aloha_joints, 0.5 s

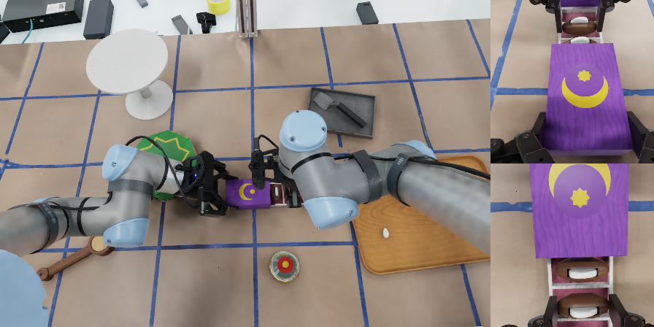R joints 107 -72 118 -137 -90 -73, 443 -96 28, 0 0 -100, 100 1 0, 49. L joints -91 -112 -131 -25 45 87, 440 44 29, 0 -71 -71, -100 -1 0, 71. Camera 180 -19 796, 41 4 -91, -2 -100 -5
[-1.591, -1.963, -2.280, -0.434, 0.784, 1.525, 0.81, 1.873, -1.263, 2.062, -2.387, -1.571, -1.275, 0.56]

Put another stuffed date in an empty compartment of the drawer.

[-1.591, -1.963, -2.280, -0.434, 0.784, 1.525, 0.59, 1.874, -1.283, 2.058, -2.362, -1.573, -1.273, 0.64]
